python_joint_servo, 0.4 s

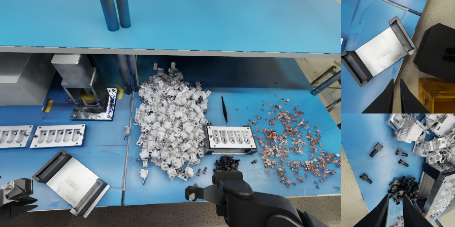R joints -58 45 81 -89 -28 32 63, 481 -257 64, 40 -15 -90, 91 -2 40, 20. L joints 56 -47 -65 88 67 -34 -68, 452 205 133, 11 -32 -94, -94 -34 0, 9. Camera 432 -68 553, 50 -10 -86, -7 -99 8
right.servo_j([-1.018, 0.783, 1.409, -1.548, -0.491, 0.553, 1.106])
right.gripper.move(0.020)
left.servo_j([0.976, -0.824, -1.134, 1.537, 1.162, -0.589, -1.184])
left.gripper.move(0.009)

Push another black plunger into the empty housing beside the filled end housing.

right.servo_j([-1.095, 0.711, 1.487, -1.479, -0.557, 0.805, 1.119])
